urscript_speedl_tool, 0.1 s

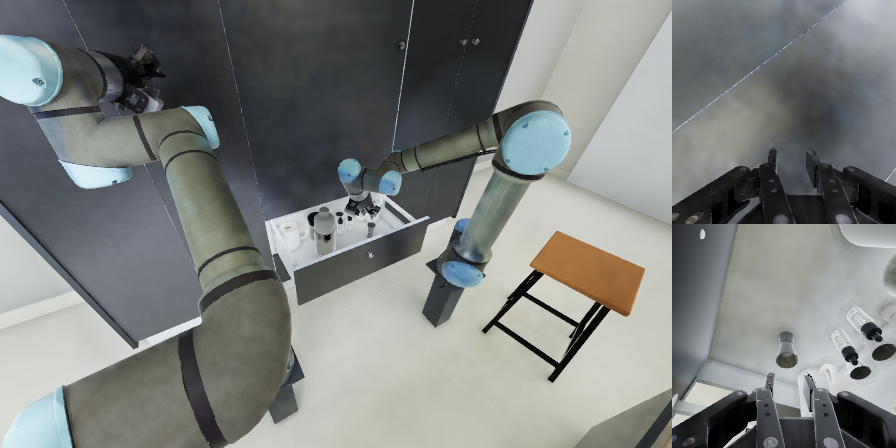R 135 668 889, 29 87 40, -81 0 59, 35. L -412 128 670, -8 22 97, -64 74 -22, 35. Camera 821, 0 63 78, 100 0 0

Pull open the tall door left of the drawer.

speedl(in_tool([0.000, 0.000, 0.000, 0.00, 0.00, 0.00]), a=5) # right
rq_move(154) # right
speedl(in_tool([-0.161, 0.031, -0.075, -0.28, -0.31, -0.67]), a=5) # left
rq_move(153) # left
